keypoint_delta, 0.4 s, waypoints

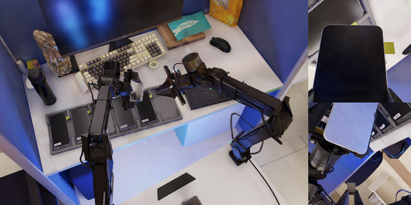R 6 946 617, -87 49 -4, 43 72 -55, 7. L -72 1049 684, 54 77 35, 12 -49 86, 76. Camera 1209, -1 86 52, 100 1 0

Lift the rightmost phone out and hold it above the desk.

R466493481489468512476460518 L472501494522484487551460505
